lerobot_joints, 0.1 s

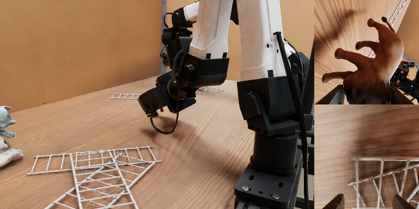R joints -15 139 122 -77 0 -8, 440 -367 54, -7 1 -100, -13 -99 0, 42. L joints -31 104 24 56 15 -107, 318 2 65, 61 -68 -40, 54 0 84, 40. Camera -53 709 243, 49 -84 -24, -87 -50 0
{"right_j1.pos": -14.5, "right_j2.pos": 139.1, "right_j3.pos": 121.9, "right_j4.pos": -76.8, "right_j5.pos": 0.0, "right_j6.pos": -7.8, "right_grip.pos": 46, "left_j1.pos": -31.0, "left_j2.pos": 104.4, "left_j3.pos": 23.8, "left_j4.pos": 55.8, "left_j5.pos": 15.1, "left_j6.pos": -106.8, "left_grip.pos": 44}

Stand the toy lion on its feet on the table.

{"right_j1.pos": -14.6, "right_j2.pos": 139.3, "right_j3.pos": 119.9, "right_j4.pos": -75.6, "right_j5.pos": -0.2, "right_j6.pos": -7.7, "right_grip.pos": 46, "left_j1.pos": -31.1, "left_j2.pos": 107.4, "left_j3.pos": 23.8, "left_j4.pos": 56.5, "left_j5.pos": 15.0, "left_j6.pos": -106.8, "left_grip.pos": 28}
